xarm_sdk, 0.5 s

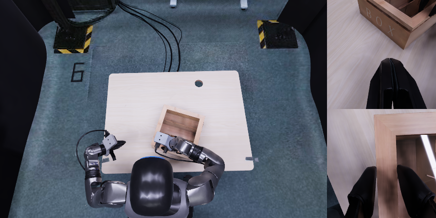R 229 -20 98, 16 47 -87, 93 -36 -3, 24. L 236 173 147, 40 -76 -52, -88 -48 2, 0. Camera -14 -33 1216, 37 1 -93, -2 -100 -2
right.set_servo_cartesian([229.3, -19.7, 98.1, -178.3, -29.4, 67.8])
right.set_gripper_position(250)
left.set_servo_cartesian([236.2, 172.6, 146.8, 177.7, -58.9, -59.4])
left.set_gripper_position(0)

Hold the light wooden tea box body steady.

right.set_servo_cartesian([269.7, -47.1, 101.6, -179.6, -29.7, 43.9])
right.set_gripper_position(0)
left.set_servo_cartesian([236.5, 172.6, 146.8, 177.6, -58.9, -59.2])
